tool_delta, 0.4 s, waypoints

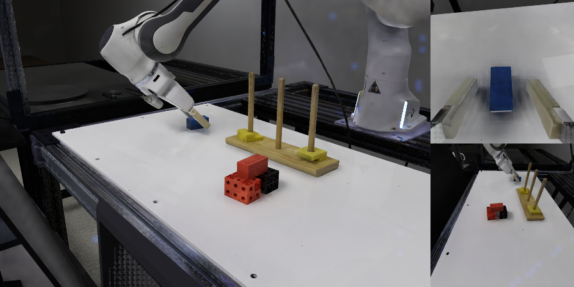R -50 330 1115, 62 70 35, 49 0 -87, 72. Camera 352, 0 34 94, 100 0 0

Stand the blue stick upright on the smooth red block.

R498499501500499501502
